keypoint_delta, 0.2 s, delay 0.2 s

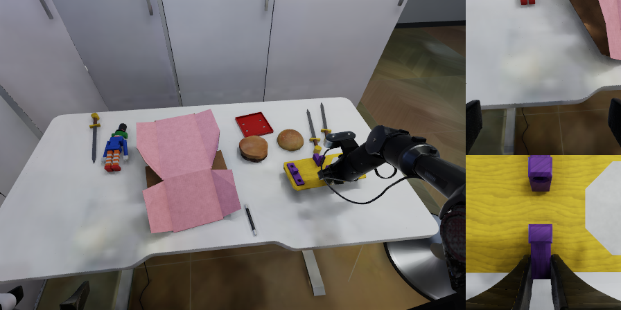R 275 546 385, -10 95 30, 97 3 23, 14. L -304 452 85, -8 61 79, 100 4 7, 100. Camera 607, 0 76 65, 100 0 0

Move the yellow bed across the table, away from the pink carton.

R522491527555499521528497496
